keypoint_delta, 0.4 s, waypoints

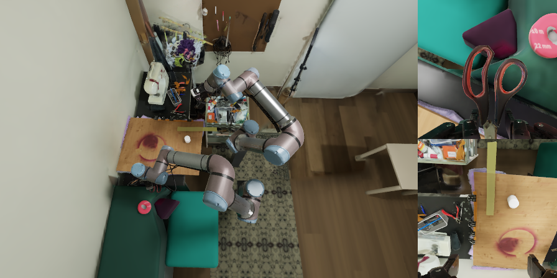R -80 1025 671, -49 87 1, -1 1 -100, 88. L -387 1356 248, 1 100 0, -93 1 -37, 37. Camera 1450, 0 93 38, 100 0 0

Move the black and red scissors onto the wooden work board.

L565532672532499521466500479
